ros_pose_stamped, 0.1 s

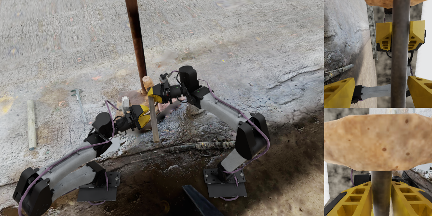R 283 37 308, -3 98 -18, 11 -18 -98, 23. L 211 57 274, 43 -90 3, -6 1 100, 70. Camera -190 -3 916, 56 -1 -83, -3 -100 -1
right_pose: {position: {x: 0.2825, y: 0.0374, z: 0.3085}, orientation: {x: -0.767, y: -0.053, z: -0.026, w: 0.639}}
right_gripper: {position: 0.0228}
left_pose: {position: {x: 0.2111, y: 0.0569, z: 0.2743}, orientation: {x: 0.681, y: 0.137, z: 0.177, w: 0.697}}
left_gripper: {position: 0.0703}

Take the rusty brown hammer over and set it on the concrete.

right_pose: {position: {x: 0.2834, y: 0.0372, z: 0.3121}, orientation: {x: -0.764, y: -0.057, z: -0.034, w: 0.642}}
right_gripper: {position: 0.0000}
left_pose: {position: {x: 0.2205, y: 0.0462, z: 0.3014}, orientation: {x: 0.659, y: 0.134, z: 0.202, w: 0.712}}
left_gripper: {position: 0.0705}
